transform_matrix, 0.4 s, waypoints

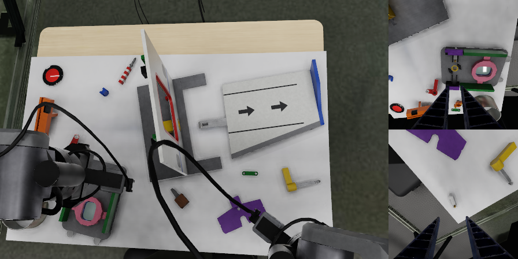R 74 -330 84, 2 -2 -100, 83 -56 3, 47. L 205 126 125, 4 4 -100, -99 14 -4, 22. Camera 155 -203 856, 21 13 -97, 3 -99 -13
right matrix: 0.556 0.831 0.025 0.074 0.831 -0.555 -0.018 -0.330 -0.002 0.031 -1.000 0.084; gripper: 0.047
left matrix: -0.138 -0.990 0.042 0.205 -0.989 0.139 0.041 0.126 -0.046 -0.036 -0.998 0.125; gripper: 0.022

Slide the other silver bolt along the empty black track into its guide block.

right matrix: 0.374 0.927 0.035 0.077 0.928 -0.373 -0.016 -0.323 -0.001 0.039 -0.999 0.084; gripper: 0.045
left matrix: -0.138 -0.990 0.041 0.205 -0.989 0.140 0.041 0.126 -0.046 -0.035 -0.998 0.125
